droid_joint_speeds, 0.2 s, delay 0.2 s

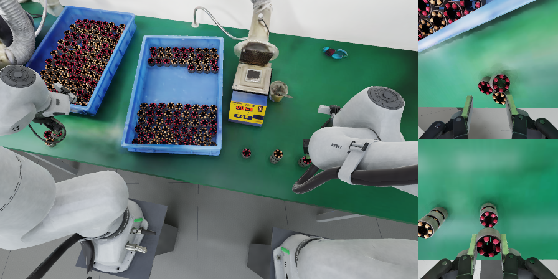R joints 13 -20 -15 -170 -10 149 9, 318 -303 106, -1 0 -100, 2 -100 0, 34. L joints 29 2 27 -154 75 167 5, 266 659 83, 0 41 -91, -35 -85 -39, 50. Camera -2 -3 831, 40 8 -91, 19 -98 0

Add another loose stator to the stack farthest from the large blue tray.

[0.02, 0.05, -0.01, 0.00, 0.01, 0.05, 0.00, 1.00, -0.06, 0.00, -0.02, 0.02, 0.26, -0.10, -1.02, 0.45]
